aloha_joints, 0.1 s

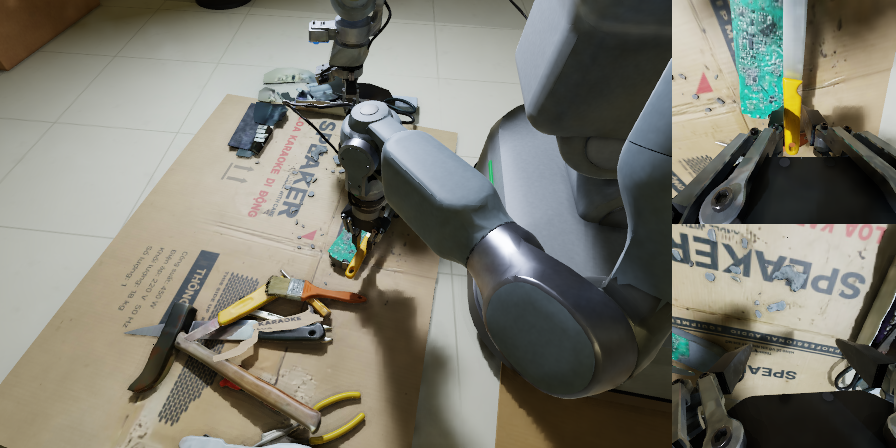R joints 19 39 -100 99 129 -27 36, 347 -264 121, -1 0 -100, 17 -98 0, 101. L joints 54 -63 22 -99 62 35 82, 262 85 63, 0 0 -100, -96 29 0, 20. Camera 238 538 729, 11 -60 -79, -98 -18 0
[0.941, -1.099, 0.392, -1.731, 1.085, 0.604, 1.426, 0.20, 0.325, 0.687, -1.754, 1.733, 2.248, -0.480, 0.634, 1.00]

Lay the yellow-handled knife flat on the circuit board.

[0.899, -1.162, 0.423, -1.679, 1.107, 0.599, 1.444, 0.00, 0.325, 0.687, -1.754, 1.733, 2.248, -0.480, 0.634, 1.00]
